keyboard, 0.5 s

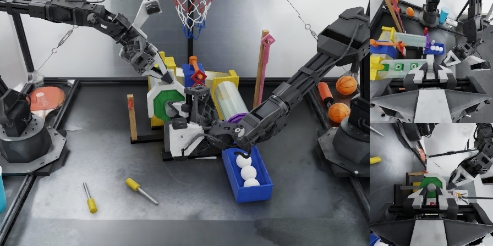R -31 505 746, -68 17 72, -2 -98 21, 22. L -42 450 803, 71 70 -5, 13 -20 -97, 16. Camera 729, 0 59 81, 100 0 0

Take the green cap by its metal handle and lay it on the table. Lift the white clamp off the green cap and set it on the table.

R> x22 L> a1 r28 w5 l1 x16
